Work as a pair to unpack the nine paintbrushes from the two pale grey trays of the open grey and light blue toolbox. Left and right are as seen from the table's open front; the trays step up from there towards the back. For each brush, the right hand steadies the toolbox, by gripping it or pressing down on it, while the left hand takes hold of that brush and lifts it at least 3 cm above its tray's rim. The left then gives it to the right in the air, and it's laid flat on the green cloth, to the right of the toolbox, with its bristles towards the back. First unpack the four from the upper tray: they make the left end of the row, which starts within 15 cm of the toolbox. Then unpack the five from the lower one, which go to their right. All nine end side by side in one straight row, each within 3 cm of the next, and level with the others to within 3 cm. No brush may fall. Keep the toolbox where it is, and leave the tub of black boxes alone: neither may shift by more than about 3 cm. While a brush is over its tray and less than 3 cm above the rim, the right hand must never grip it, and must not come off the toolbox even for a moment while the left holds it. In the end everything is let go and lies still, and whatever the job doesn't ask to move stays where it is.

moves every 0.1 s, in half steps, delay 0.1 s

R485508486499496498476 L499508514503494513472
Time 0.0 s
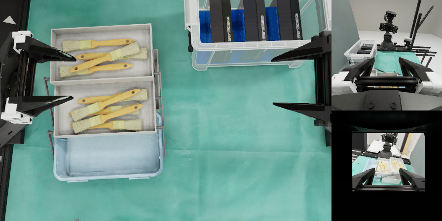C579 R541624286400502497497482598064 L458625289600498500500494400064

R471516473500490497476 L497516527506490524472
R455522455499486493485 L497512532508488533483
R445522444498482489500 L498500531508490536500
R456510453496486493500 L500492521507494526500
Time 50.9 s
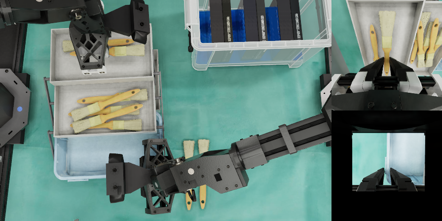C579 R482686247459591498493500600011 L458666316499600499508499400012

L520402493511486467490
L519422494510488469490
L523424490509488465490
L528422486510486460490
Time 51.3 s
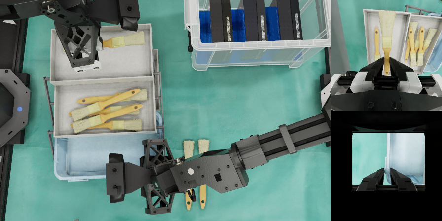C579 R482686247459591498493500600011 L460653315513599504515502401012

R500500500500500500530 L532420479507486454490
R500500500500500500530 L534426475506488452490
R513476502497502503520 L534440472503490452490
R525452504494502505500 L536448468500490452490
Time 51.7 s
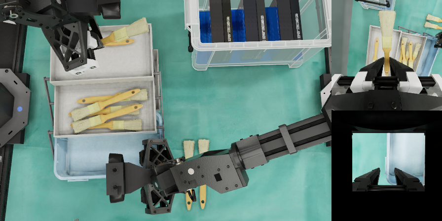C579 R482686247459591498493500600038 L466641311537592510525500403012

R534426515486506515500 L538460467497492454490
R537410521478510527500 L537466470497494457490
R531422523480510526500 L531476478498496467490
R532430530480510526509 L528480478496496469490
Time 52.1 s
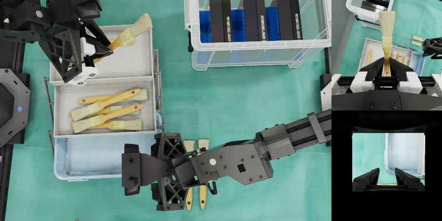C579 R488677249452587493496506600039 L472635305559580511529492405012

R536430535478512527509 L533482477494496466490
R533438532479512524505 L530482479495498470490
R535438536479514524500 L531486478492498470490
R539440541478516527500 L534486478491496468490
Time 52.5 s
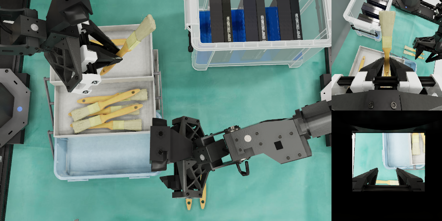C579 R494666255438577486500518598048 L477632301573567509529481406012

R535446536481514524500 L532488479492498470490
R536446541481514524500 L534488478491500468490
R538446546480516526500 L537490475488498465490
R531452542483514523500 L532492479489498470490
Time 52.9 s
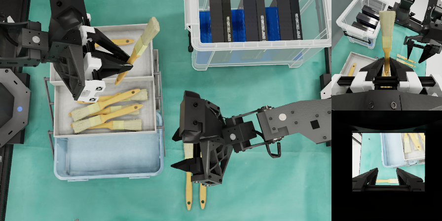C579 R500658260427567484504528596048 L482631297583555507527471408012

R531454544481516524500 L535496477489500470490
R534454547480518528500 L540502478488500468490
R527464540484514522500 L534500484490500474490
R526464544484516525500 L535500482488500471490
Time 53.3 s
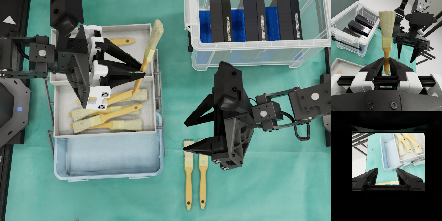C579 R505649267416553484508540591048 L488630293592539504522458412012

R528462547483518529500 L539500481482500465490
R525456555478520535500 L545502479478502460490
R519460555479520534500 L544502480481502461490
R510478536489512523500 L531500486490502474490
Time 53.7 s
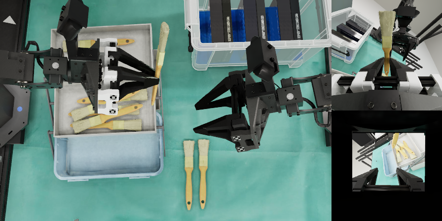C579 R510641275407535489509552585048 L494631291598520502513444418012

R504486526490510522500 L530498492491502478490
R500490521489510521500 L532500493491502481490
R499492523489510521500 L533498495493502480490
R499498520492508515500 L527494495494502484490
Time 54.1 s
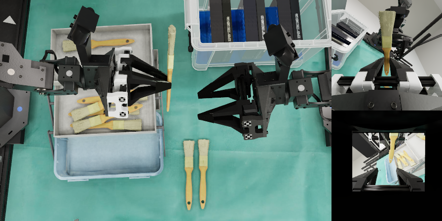C579 R510636280402519493505558581048 L499632289600508500505437423012

R493504517494508511500 L520490496498502489490
R488508513494506508500 L512486495501502492490
R484512512494506508500 L509482498502500493490
R482510510495506510500 L509484498
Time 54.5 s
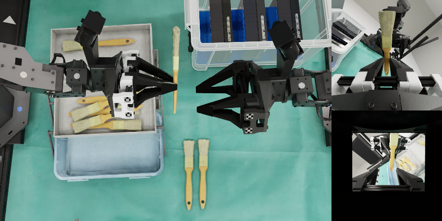C579 R509634282401510496503562578048 L502633289600504500503434425012

R482510510495506510500 L507486499
R485508508497504508500 L507486499505502496490
R491508505 L504488499
R495508504 L503492500
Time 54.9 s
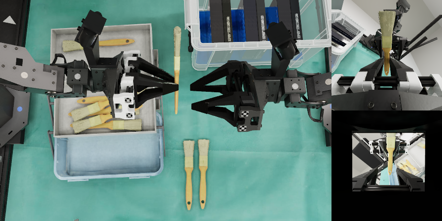C579 R507634283400503498500564577048 L502632288600503499501435424012

R495510504 L501496502
R495512504
R495512504
R497508503
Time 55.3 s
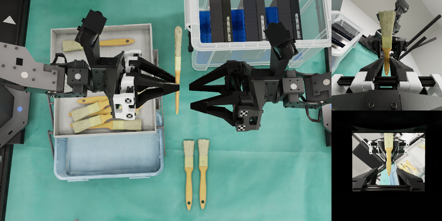C579 R507635283400503498501565576048 L502631288600502499501435424012

R498506501
hold
hold
hold
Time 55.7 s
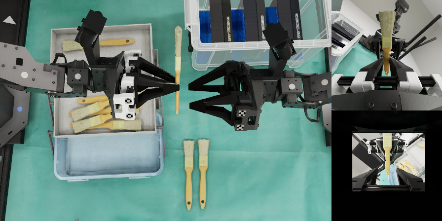C579 R507635283400503498501565576048 L502631288600502499501435424012

R479506497500498503500
R457514493501496507500
R454506493501496507500
R462498496
R477492499501500504460
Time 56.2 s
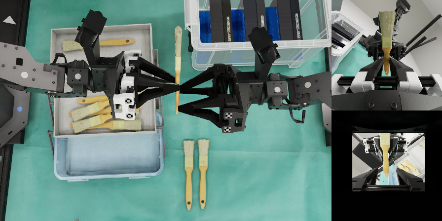C579 R500638282400502497498565576048 L502631288600502499501435424012

R489492499501500504460
R494490500501500502471
R497492500501500502491
R497494500501500502494
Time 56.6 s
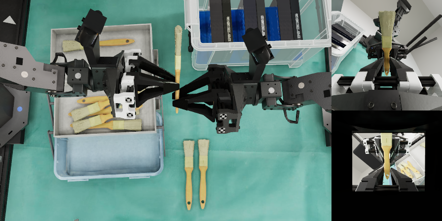C579 R499638282400501496498564576013 L502631289600502499501435424012

R497492500501500502494
R497494500501500502494
R497492500 L500498500500500500516
R498494501 L500498500500500500516
R498494501 L500498500499500498513
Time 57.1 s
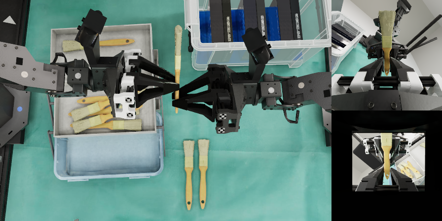C579 R499638282400501496498564577013 L502631289600502499501435424020

hold
hold
hold
hold
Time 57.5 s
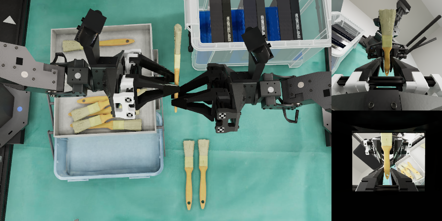C579 R499637283400500496498564577013 L502631289600502499501435424027

R520500498496500495490 L483500499501500502509
R540502497493498492490 L465502499503500503509
R549506492483498480490 L452506503510500518505
R548514485474496470490 L447514504519498531500
R542522479470496463490 L448518508526500538500
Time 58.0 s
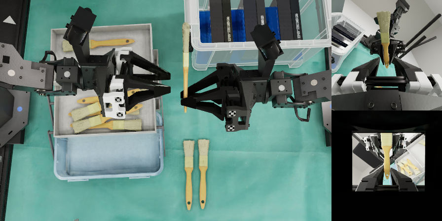C579 R504637283400507496502568573013 L498629289600506500503438422036

R537524470470496460490 L453522507526502544500
R536528463471494459490 L457520511526502544500
R532526458473496460490 L459512514527502543500
R527522455474496462490 L461508519526504541500
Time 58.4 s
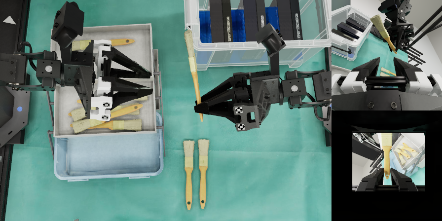C579 R511642279405531492521579558013 L489632289594533501517455412036

R527522452474498462490 L460508522526506541500
R526524448476498460490 L462508523523506541500
R525528446477498459490 L460510522521506542500
R525530443479500458490 L460510524519508542500
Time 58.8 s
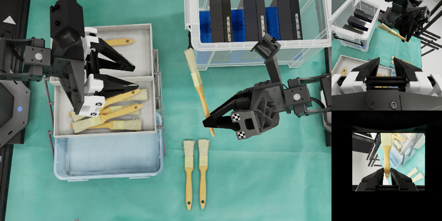C579 R515646272414549486538580547013 L483633292585553503521472406036

R525536441480502456490 L460510527520508544500
R522544438482504455490 L460510530516508545500
R521546439486504454490 L460512530516510545500
R520550437489504454490 L460518533513510548500
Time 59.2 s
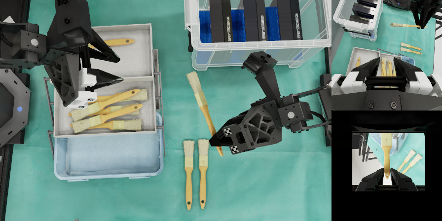C579 R519652263428567481559573535013 L475634296569572505519488403036

R520552437490506453490 L459518536510510547500
R520556437493510453490 L459518539507510547500
R521558439494512454490 L458518540505510549500
R519560440499512456490 L456518541501510547500
